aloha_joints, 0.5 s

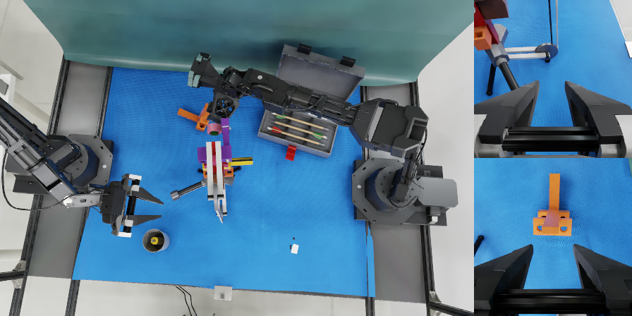R joints -20 23 -13 6 51 -10, 182 64 179, 9 45 -89, 98 -22 -2, 42. L joints -46 -26 63 -93 -39 69, -122 178 176, -2 -87 -49, -100 3 -3, 26. Camera -195 -21 1047, 25 1 -97, 8 -100 1
[-0.810, -0.462, 1.092, -1.627, -0.678, 1.212, 0.39, -0.357, 0.399, -0.226, 0.109, 0.887, -0.178, 0.63]

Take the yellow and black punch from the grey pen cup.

[-0.969, -0.401, 1.019, -1.944, -0.678, 1.410, 0.40, -0.388, 0.372, -0.177, 0.116, 0.894, -0.249, 0.64]
